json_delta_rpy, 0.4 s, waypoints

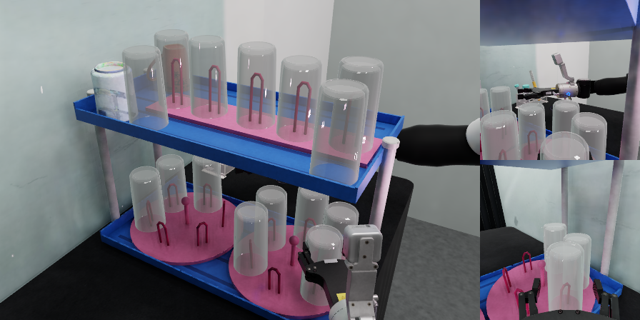R 621 -157 138, 65 76 1, 76 -65 0, 71. L 328 24 139, 57 -82 -1, -82 -57 1, 55. Camera 165 589 631, 44 -75 -49, -86 -50 0

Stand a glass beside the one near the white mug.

{"right": {"position": {"x": -0.1, "y": 0.0, "z": 0.0}, "rotation": {"roll": 0.0, "pitch": 0.0, "yaw": 0.1}, "grip": 1.00}, "left": {"position": {"x": 8.3, "y": 17.2, "z": 61.8}, "rotation": {"roll": -2.2, "pitch": 0.6, "yaw": 0.5}, "grip": 0.60}}
